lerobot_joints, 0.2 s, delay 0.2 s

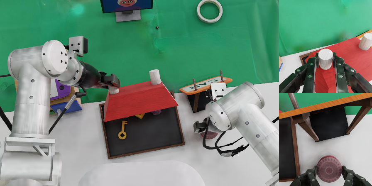R joints 44 33 -135 78 43 -79 120, 322 -251 42, 0 0 -100, -4 -100 0, 63. L joints -64 -6 105 -45 -39 84 -89, 481 50 142, 6 -41 -91, -12 -91 40, 30. Camera 139 1 1314, 25 -3 -97, -11 -99 0
{"right_j1.pos": 44.3, "right_j2.pos": 33.0, "right_j3.pos": -135.5, "right_j4.pos": 77.9, "right_j5.pos": 42.6, "right_j6.pos": -79.4, "right_j7.pos": 119.6, "right_grip.pos": 53, "left_j1.pos": -64.4, "left_j2.pos": -5.9, "left_j3.pos": 105.5, "left_j4.pos": -45.0, "left_j5.pos": -38.6, "left_j6.pos": 83.6, "left_j7.pos": -89.4, "left_grip.pos": 25}

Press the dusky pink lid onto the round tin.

{"right_j1.pos": 43.9, "right_j2.pos": 32.5, "right_j3.pos": -135.7, "right_j4.pos": 76.5, "right_j5.pos": 42.2, "right_j6.pos": -78.1, "right_j7.pos": 119.1, "right_grip.pos": 37, "left_j1.pos": -64.4, "left_j2.pos": -5.9, "left_j3.pos": 105.5, "left_j4.pos": -45.0, "left_j5.pos": -38.6, "left_j6.pos": 83.6, "left_j7.pos": -89.4, "left_grip.pos": 0}
